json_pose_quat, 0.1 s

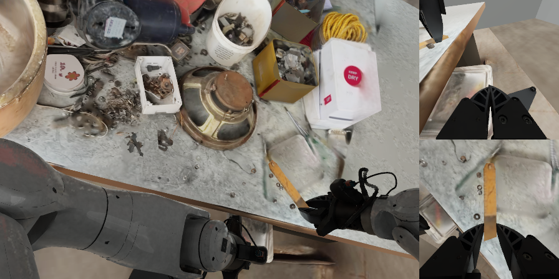R 227 -383 12, 29 17 -94, 52 -85 1, 23. L 142 -235 -46, -14 -75 -64, -97 25 -8, 2. Camera 148 199 692, 31 -44 -84, -14 -90 41
{"right": {"position": [0.227, -0.383, 0.012], "rotation": [0.042, -0.948, -0.268, -0.166], "gripper": 0.023}, "left": {"position": [0.142, -0.235, -0.046], "rotation": [0.312, 0.541, -0.726, 0.287], "gripper": 0.002}}

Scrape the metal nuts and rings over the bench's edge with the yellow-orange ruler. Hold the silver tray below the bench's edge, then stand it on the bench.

{"right": {"position": [0.216, -0.374, 0.011], "rotation": [0.040, -0.960, -0.223, -0.165], "gripper": 0.000}, "left": {"rotation": [0.312, 0.542, -0.726, 0.287], "gripper": 0.000}}
